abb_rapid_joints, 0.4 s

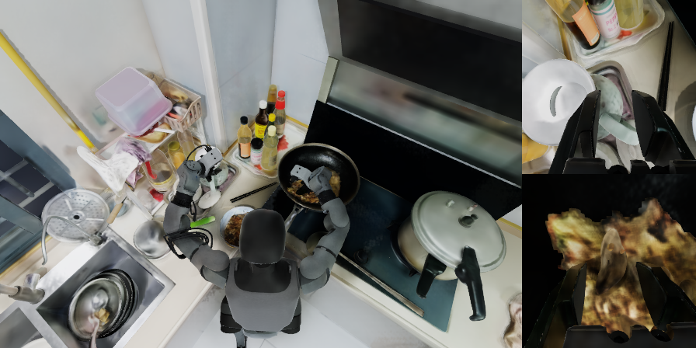R joints -95 -48 59 34 21 51 72, 387 -136 88, 21 31 -93, 87 -50 3, 43. L joints -89 71 -39 16 -29 53 -60, 395 205 188, 60 -42 -68, -72 -64 -24, 27. Camera -176 17 999, 56 2 -83, 7 -100 3
T_ROB_R: MoveAbsJ [-95.4,-47.9,59.4,34.5,21.4,51.2,71.8], vmax, fine, tool0;
T_ROB_R: g_MoveTo 43.0;
T_ROB_L: MoveAbsJ [-89.2,71.2,-38.7,16.1,-29.1,53.4,-60.5], vmax, fine, tool0;
T_ROB_L: g_MoveTo 27.0;

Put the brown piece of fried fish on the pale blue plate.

T_ROB_R: MoveAbsJ [-94.3,-47.7,58.8,34.4,21.9,50.5,70.7], vmax, fine, tool0;
T_ROB_R: g_MoveTo 32.1;
T_ROB_L: g_MoveTo 28.3;
